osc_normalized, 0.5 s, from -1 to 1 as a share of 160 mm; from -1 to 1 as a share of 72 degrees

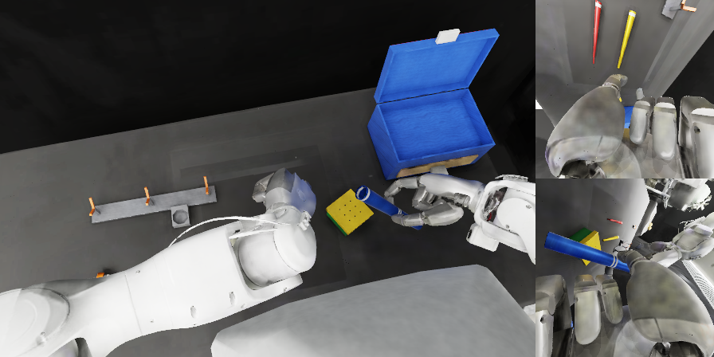R 382 -236 137, -13 82 -55, -92 11 37, 20, tips -40 -81 196, -37 -107 195, -19 -77 100, 0 -79 94, 19 -84 81. L 432 -28 152, 32 20 -93, 84 -52 17, 33, tips -45 77 197, -42 117 197, -17 76 101, 2 78 95, 22 81 85. Camera 191 52 875, 38 -8 -92, -20 -98 0

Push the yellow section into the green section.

[0.009, -0.041, 0.016, -0.016, -0.011, 0.005, 1.00, 0.000, 0.000, 0.000, 0.000, 0.000, 0.000, 0.000, 0.000, 0.000, 0.000, 0.000, 0.000, 0.000, 0.000, 0.000, 0.031, 0.516, -0.550, -0.302, 0.194, 0.333, 0.24, 0.000, 0.000, 0.000, 0.000, 0.000, 0.000, 0.000, 0.000, 0.000, 0.000, 0.000, 0.000, 0.000, 0.000, 0.000]
